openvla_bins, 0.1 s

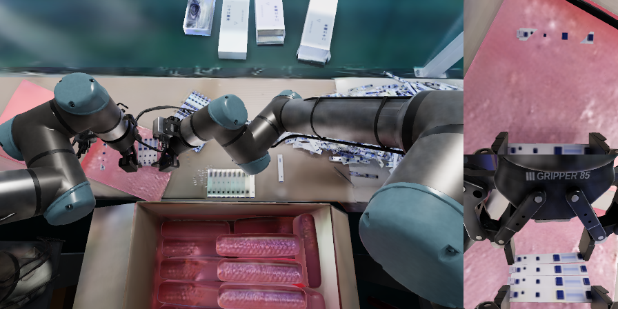R -217 -9 757, -70 27 66, -5 -94 32, 80. L -266 -6 756, 1 33 94, -11 -94 33, 80. Camera 745, -1 -33 -94

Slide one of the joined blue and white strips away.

129 127 129 128 128 128 205 126 129 128 128 127 126 202
